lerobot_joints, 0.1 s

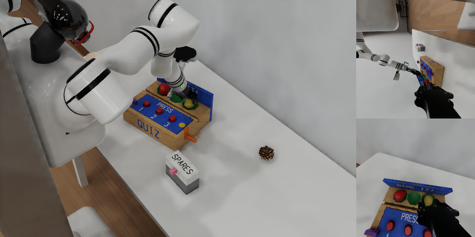R joints 104 99 -21 74 56 -21 -66, 447 4 110, 48 19 -85, 33 -94 -3, 42. L joints 9 -88 103 43 38 89 53, 245 250 162, 54 -81 -23, 1 29 -96, 17. Camera -260 -773 1032, 46 55 -70, 76 -65 0
{"right_j1.pos": 104.2, "right_j2.pos": 99.3, "right_j3.pos": -20.7, "right_j4.pos": 74.4, "right_j5.pos": 56.1, "right_j6.pos": -21.5, "right_j7.pos": -66.2, "right_grip.pos": 68, "left_j1.pos": 8.7, "left_j2.pos": -88.5, "left_j3.pos": 103.2, "left_j4.pos": 43.1, "left_j5.pos": 38.4, "left_j6.pos": 88.7, "left_j7.pos": 53.4, "left_grip.pos": 27}

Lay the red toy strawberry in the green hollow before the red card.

{"right_j1.pos": 107.1, "right_j2.pos": 92.5, "right_j3.pos": -17.4, "right_j4.pos": 83.5, "right_j5.pos": 54.3, "right_j6.pos": -24.2, "right_j7.pos": -62.7, "right_grip.pos": 69, "left_j1.pos": 8.7, "left_j2.pos": -88.5, "left_j3.pos": 103.2, "left_j4.pos": 43.1, "left_j5.pos": 38.4, "left_j6.pos": 88.7, "left_j7.pos": 53.4, "left_grip.pos": 29}
